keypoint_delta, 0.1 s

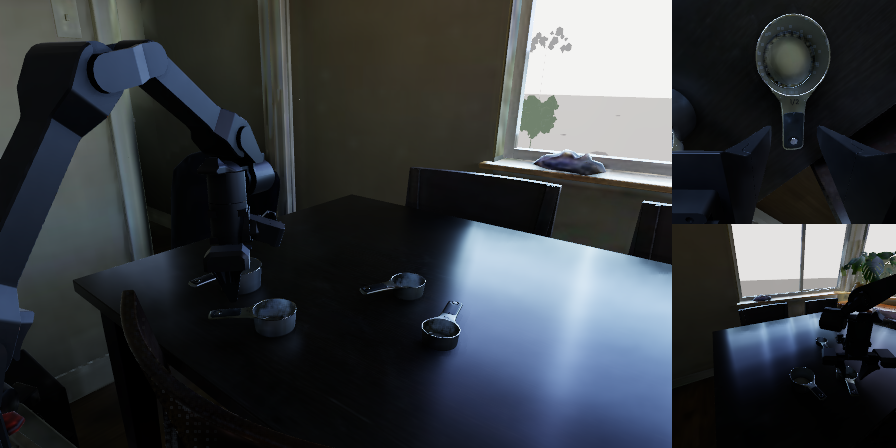R -164 332 651, 2 99 -10, 15 -11 -98, 43. Camera 405, 0 32 95, 100 0 0

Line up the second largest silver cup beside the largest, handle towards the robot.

R500505500501500495499501504
